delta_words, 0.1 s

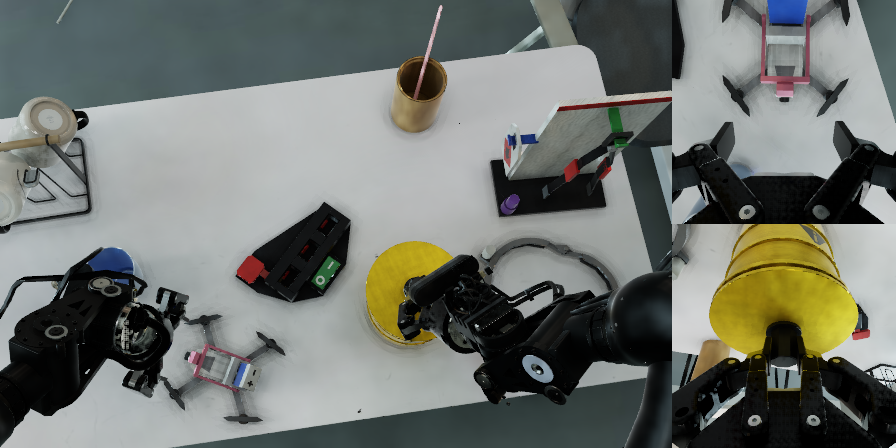R 120 1050 197, -29 85 44, -85 -1 -53, 27. L -243 1102 117, 8 100 -3, -31 0 -95, 87. Camera 1219, 0 96 27, 100 0 0

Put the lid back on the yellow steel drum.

R down 3 tipaway 0 close 27 L right 0 open 1
